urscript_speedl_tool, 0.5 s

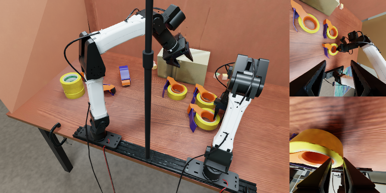R 354 672 583, -30 90 -32, 85 9 -52, 25. L 169 406 673, 64 76 9, 76 -61 -21, 58. Camera 733, 0 67 74, 100 0 0

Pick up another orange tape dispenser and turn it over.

speedl(in_tool([0.011, 0.003, -0.026, -0.03, 0.05, -0.04]), a=5) # right
rq_move(148) # right
speedl(in_tool([0.012, -0.078, -0.001, 0.16, -0.04, 0.28]), a=5) # left
rq_move(108) # left
